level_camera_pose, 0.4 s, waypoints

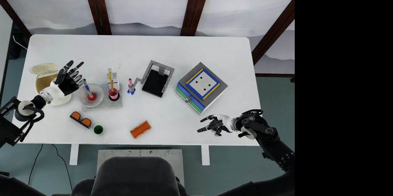R 235 1006 259, -95 30 8, 29 75 60, 90, tips -54 103 180, -55 208 187, -61 125 142, -81 131 131, -100 135 121. L -257 821 460, 43 -48 77, 13 87 47, 95, tips 42 84 192, 45 202 200, 49 121 147, 71 121 140, 92 120 134. Camera 1165, 1 93 36, 100 -1 0
R559752315405530508529575560090t500500500i500500500m500500500r500500500l500500500 L436705365543452577513587547095t500500500i500500500m500500500r500500500l500500500

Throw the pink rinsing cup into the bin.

L439713354542465584520594529095
